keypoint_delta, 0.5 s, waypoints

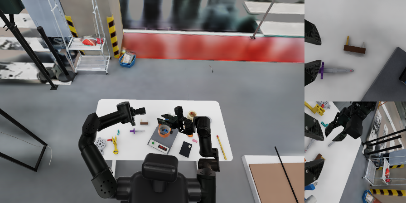R 80 1083 595, -66 51 55, 72 24 65, 40. L -124 1272 657, 13 98 18, 19 15 -97, 33. Camera 1399, 2 83 56, 100 -2 0

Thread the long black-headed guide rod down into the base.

R413454522531531515531511506 L437530540456504495480499505
